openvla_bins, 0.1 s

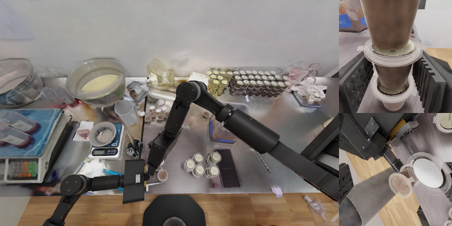R -42 184 461, -31 84 44, 42 -29 86, 79. L -36 258 516, 98 0 21, 12 85 -51, 36. Camera 631, 1 -52 -85

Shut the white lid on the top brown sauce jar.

128 127 123 128 128 128 254 128 128 128 128 128 128 79
